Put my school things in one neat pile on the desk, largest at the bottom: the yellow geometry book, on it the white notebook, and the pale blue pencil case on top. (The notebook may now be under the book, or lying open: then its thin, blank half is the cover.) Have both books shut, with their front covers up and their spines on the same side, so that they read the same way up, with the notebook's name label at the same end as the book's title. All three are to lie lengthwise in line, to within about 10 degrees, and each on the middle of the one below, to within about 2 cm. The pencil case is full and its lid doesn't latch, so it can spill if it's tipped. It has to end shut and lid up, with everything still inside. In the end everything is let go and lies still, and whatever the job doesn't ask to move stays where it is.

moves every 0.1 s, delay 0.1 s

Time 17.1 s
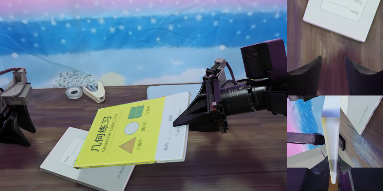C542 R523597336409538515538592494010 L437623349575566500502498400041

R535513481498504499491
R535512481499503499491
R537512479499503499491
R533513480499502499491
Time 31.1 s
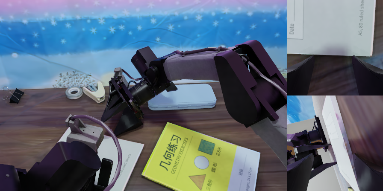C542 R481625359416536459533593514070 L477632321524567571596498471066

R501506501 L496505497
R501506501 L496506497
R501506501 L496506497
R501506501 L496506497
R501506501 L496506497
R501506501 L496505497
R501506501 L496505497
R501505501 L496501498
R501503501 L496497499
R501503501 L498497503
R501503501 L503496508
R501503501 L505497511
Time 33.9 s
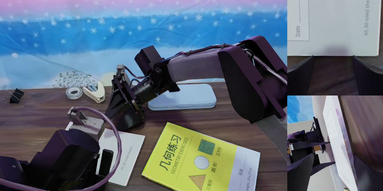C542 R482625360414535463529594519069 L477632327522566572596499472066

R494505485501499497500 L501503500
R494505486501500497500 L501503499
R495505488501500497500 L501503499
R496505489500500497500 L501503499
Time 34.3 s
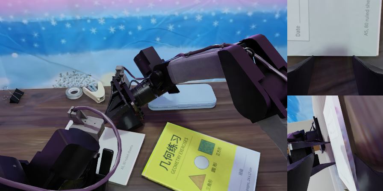C542 R481625358414535463529594520069 L477632327522566572596499472066

R496505489500499497500 L500503499
R496505490501499497500 L500503499
R496505491501499497500 L501503499
R497505492 L501503499
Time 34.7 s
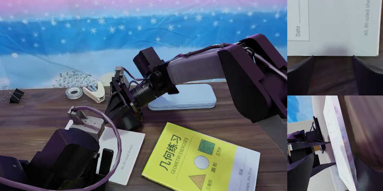C542 R481625357414535463530593520069 L477632327522566572596499472066

R498504495 L500503499
R500504497 L501503499
R500504498 L501503499
R500504498 L501503499
R500504498 L501503499
R500504498 L501503499
R500504498 L500503499
R500504498 L501503499
R500504498 L501503499
R500504498 L500503499
R500504498 L500503499
R499503496497500497500 L501502499
R497501494494500495500 L501501499
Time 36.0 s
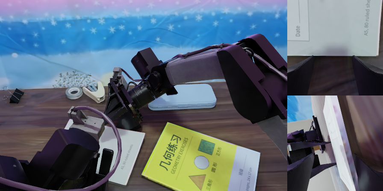C542 R480625356415536462530593520069 L477632328522566572596499472066

R496500493495500496500
R495498494497500498500
R496496497498501500460
R497494498499501500460
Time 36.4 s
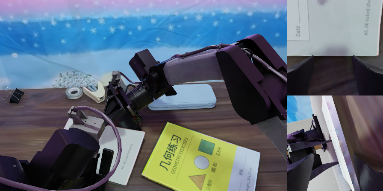C542 R480626354417539461536592516061 L477632328522566572596499472066

R497486499498500502460
R496471501498498506470
R498467503497498507477
R497463505496500506478
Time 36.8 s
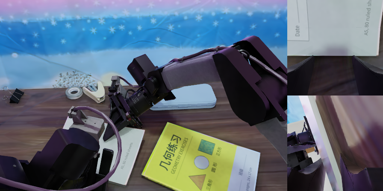C542 R480630352418544463539590520023 L477632327522566572596499472066

R497460506495500505479 L499497494
R497457506494501505479 L498491490
R497456507495501506480 L497480486
R498461509497502504489 L499469487
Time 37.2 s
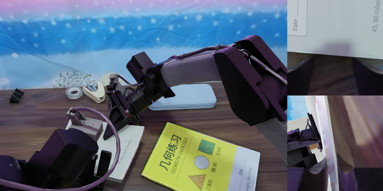C542 R480627351418541459537591518011 L475632325520569569596500472066

R499463511499503504492 L505466494503500497500
R498458512500503504492 L513467505506499494500
R499452511500503504492 L515471510507498493500
R498447512501503505492 L512477509506498495500
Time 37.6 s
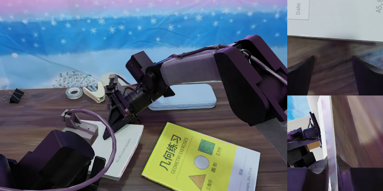C542 R480626351419541458538591516009 L472629320519573566595502470066

R498444513502503506492 L511478509505498495500
R497442513503502507492 L511478509505499495500
R497442514503502508492 L511478509505499495500
R497442514504502509492 L509483508505499496500
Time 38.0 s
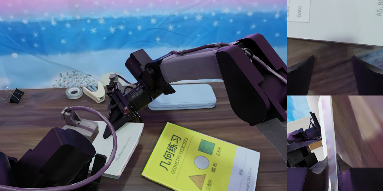C542 R480624350420543458542590513009 L473627320520571567596501471066

R497440514504502509492 L504490504503499498500
R497438514504502510492 L501496502
R497436514504502510492 L501497501
R497435514505502511492
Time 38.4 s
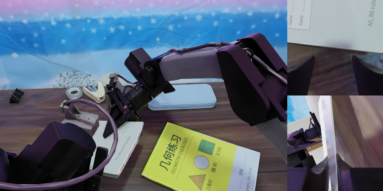C542 R480624350421545458544589512009 L475624322520569570596500472066

R497435515505501511492
R497436515505501512492
R497437515505501513492
R497439514505501513492
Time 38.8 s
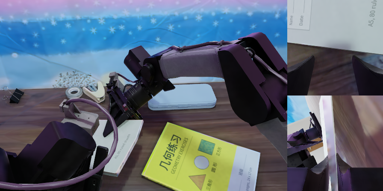C542 R481622350422546458546588512009 L475623322520568570596500472066

R496439514505501513492
R497439514505501514492
R496441512505500513492
R498448509504500512493
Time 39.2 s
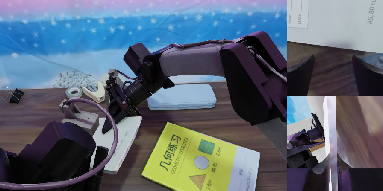C542 R480619351421545460544589513008 L475623322520568570596500472066

R500460505502499510493
R501475500499498507493
R501490497497498504493
R500500495497498502493
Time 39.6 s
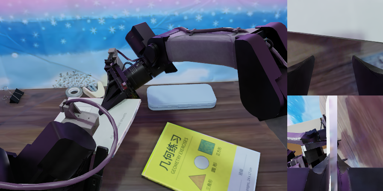C542 R479607354417540462537592517008 L475623322521568570596500472066

R500504496
R500505497
R500506498
R501507498
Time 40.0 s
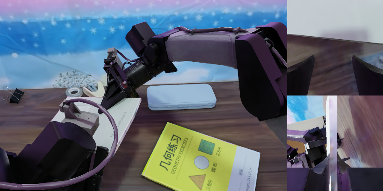C542 R479606354416538461534593516008 L475623322521568570596500472066

R500507498
R501507498
R501506499
R500505499
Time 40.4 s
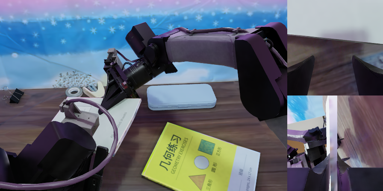C542 R479606354416538461535593516008 L475623322521568570596500472066

R500504499
R500504499
R500504500
R500502500
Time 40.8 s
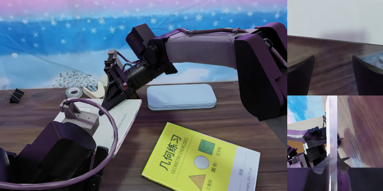C542 R479607353416538460535592515008 L475623322521568570596500472066

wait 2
R515502498500501499493
R529501494500502499493
R535496494501503500493
R538484498505503503493
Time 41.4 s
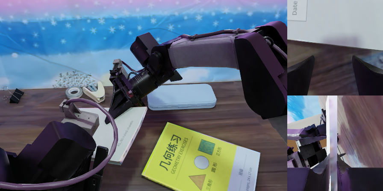C542 R484612350418540459539591510008 L475623322521568570596500472066

R540477498507503505493
R536479497507502505493
R537484495506501505493
R538489493505501504493
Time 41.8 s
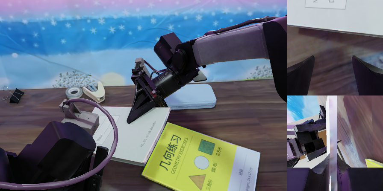C542 R497610350416540464540591510008 L475623322521568570596500472066

R536491492504501504493
R537491493505501504493
R539490492505501504493
R536490492505501505493
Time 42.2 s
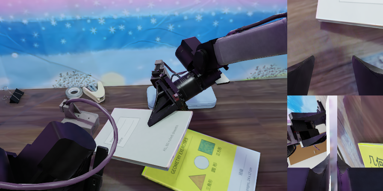C542 R510610347415541466540591508008 L475623322521568570596500472066

R537492493506501505493
R538494492505501505493
R535495492505501504493
R536496493507501505493
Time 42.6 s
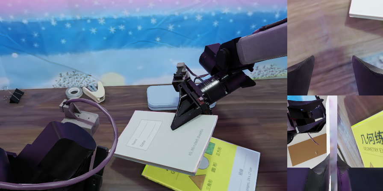C542 R523610344414540469541591506008 L475623322521568570596500472066

R536496492507500505493
R534497493507500504493
R522498497508500504493
R518498497507500504493
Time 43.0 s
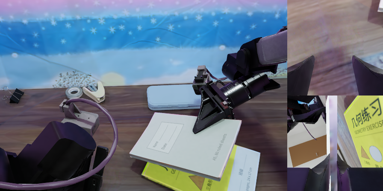C542 R534611343413539472539592506008 L475623322521568570596500472066

R517496495505500503493
R518497495504500503493
R516497497504500502493
R513498497504500502493
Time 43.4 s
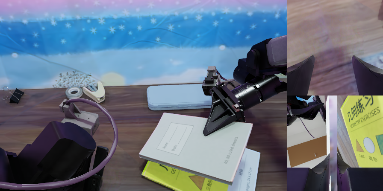C542 R540611342412538473538592507008 L475623322521568570596500472066

R511499497503500501493
R511499496
R511499496
R511500496
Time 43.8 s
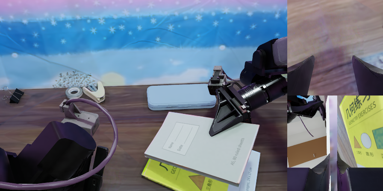C542 R543611341411538474537593508008 L475623322521568570596500472066

R509500496
R506500497
R504500497
R503500497
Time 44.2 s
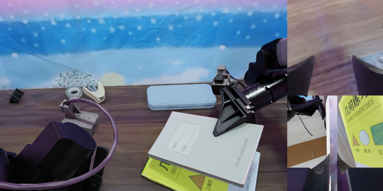C542 R545611341411538475536593510008 L475623322521568570596500472066

R503500497
R503499497
R503500498
R502500499
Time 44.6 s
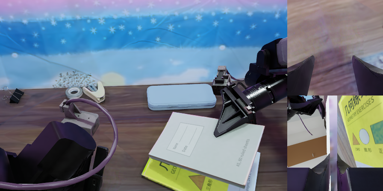C542 R545611341411538474536593510008 L475623322521568570596500472066

hold
hold
hold
R501506496
R503513493
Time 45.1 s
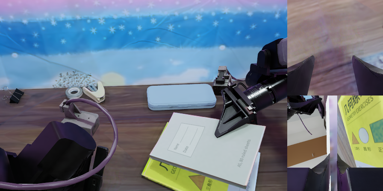C542 R545611340411538474537593510008 L475623322521568570596500472066

R502518495
R501519499
R500517500
R500518500
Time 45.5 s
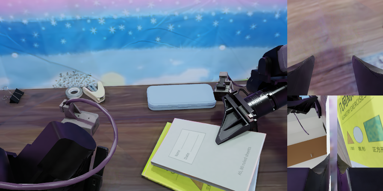C542 R546615339411538475537592512008 L475623322521568570596500472066

R500518500498500500540
R500518500497501500540
R500516499497501500540
R500514499496500500524
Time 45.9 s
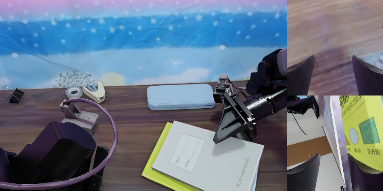C542 R546618338411538476536592513049 L475623322521568570596500472066

R500513499496500500518
R500513500497500499507
R500512500
R500511500497500499500
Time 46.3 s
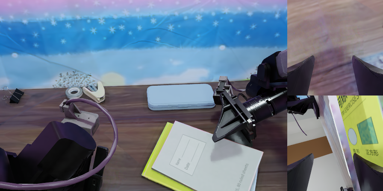C542 R546618338411538476536593512070 L475623322521568570596500472066

R504511505497500499500
R508510511497500499500
R513509519
R515506526503499499500
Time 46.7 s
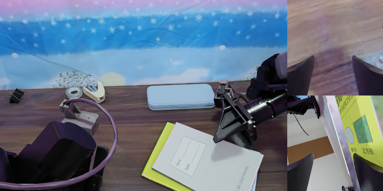C542 R547620339410536475536593507070 L475623322521568570596500472066

R511507521505498499500
R511509518505497499500
R511509516503497498500
R512510517503498498500
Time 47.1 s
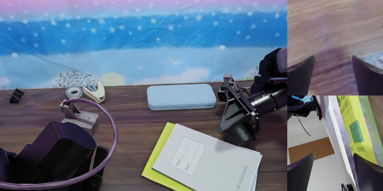C542 R550619345410535476534594506070 L475623322521568570596500472066

R510510513504498497500
R508510511503497497500
R507509510502497497500
R508510510502497497500
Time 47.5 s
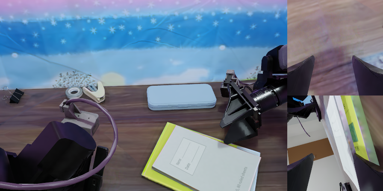C542 R553619348409535476534594508070 L475623322521568570596500472066

R509510510502497497500
R509510510502497497500
R508511509502497497500
R506511506502497497500
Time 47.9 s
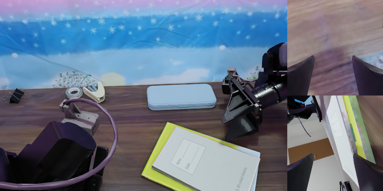C542 R554618351409535477534594507070 L475623322521568570596500472066

R505511503502497497500
R504511502501497497500
R504511502501497497500
R504511502501497497500
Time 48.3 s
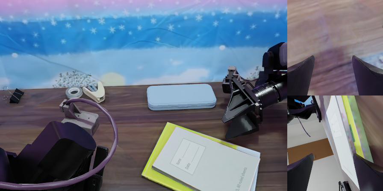C542 R554618352409535477534594508070 L475623322521568570596500472066

R503509501501497497500
R502506501
R501503501
hold
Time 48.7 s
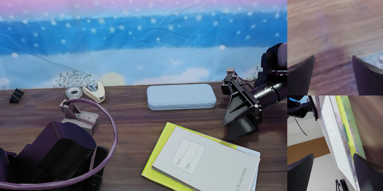C542 R555621352411537475536593510070 L475623322521568570596500472066

hold
hold
hold
hold
R501486506504498500517 L508499510499496493514
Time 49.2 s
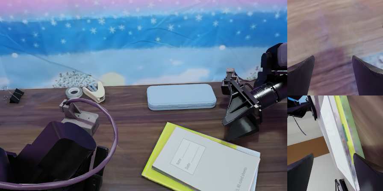C542 R556621352411538475536593510070 L475623322521568570596500472066

R503472512507497500517 L516498520498492486514
R502476511508497500510 L512500517497493489508
R503486514515495500500 L513501517496492488500
R503492516519492500500 L518499522496490483500
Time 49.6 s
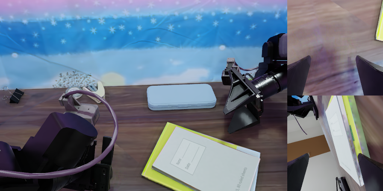C542 R556616356412539474536592515087 L479622327524566571597489477080

R504493522523490500500 L522497528496487480500
R503497523524488499500 L522498528495486479500
R503503522523488499500 L522499528494486478500
R503505521523487499500 L522499528494486477500
